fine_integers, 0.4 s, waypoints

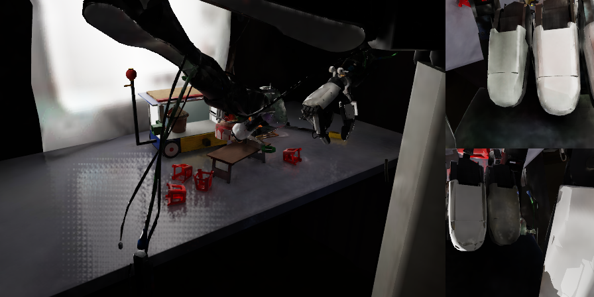R 262 -225 54, -71 23 -67, -44 -88 17, 33, tips 41 100 68, 43 40 74, 27 74 5, 41 73 -7, 56 69 -19. L 346 21 94, 26 -2 -97, -8 -100 0, 27, tips 35 -98 73, 36 -45 77, 19 -74 13, 33 -75 -3, 47 -74 -14. Camera -288 583 412, 73 -56 -38, -61 -79 0
26170,-22526,5428,-27372,7500,12665,3336,4106,9974,6827,4261,4019,7396,2703,7394,466,4134,7259,-715,5632,6903,-1892,34593,2123,9439,30993,-1249,4057,2717,3458,-9837,7298,3648,-4498,7661,1924,-7394,1303,3256,-7511,-252,4684,-7443,-1439

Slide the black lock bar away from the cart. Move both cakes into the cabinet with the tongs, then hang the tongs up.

26180,-22539,5426,-27365,7492,12687,3923,4107,9966,6826,4262,4084,7378,2703,7394,466,4133,7259,-716,5631,6903,-1892,41103,1496,9115,30994,-557,4064,2025,3450,-9915,7319,3648,-4468,7671,1924,-7394,1303,3256,-7511,-252,4684,-7443,-1439
